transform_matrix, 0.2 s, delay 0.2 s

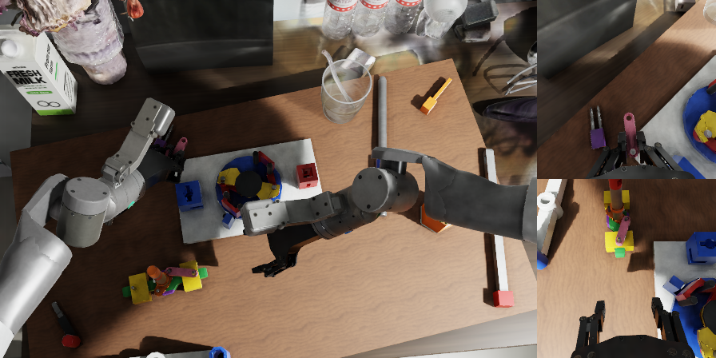R 356 -4 133, 0 70 -71, 100 0 1, 56. L 554 93 118, 52 -48 -71, -67 -74 1, 13. Camera 169 19 1042, 31 -7 -95, -23 -97 0
right matrix: -0.010 1.000 0.004 0.356 0.710 0.004 0.704 -0.004 0.704 0.010 -0.710 0.133; gripper: 0.056
left matrix: 0.530 -0.673 0.516 0.554 -0.474 -0.739 -0.478 0.093 0.703 0.008 -0.711 0.118; gripper: 0.013

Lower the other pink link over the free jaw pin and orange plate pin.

right matrix: -0.004 1.000 0.001 0.348 0.703 0.002 0.711 0.079 0.711 0.004 -0.703 0.112; gripper: 0.057
left matrix: 0.245 -0.937 0.248 0.473 -0.667 -0.349 -0.659 0.163 0.704 -0.004 -0.710 0.137; gripper: 0.000
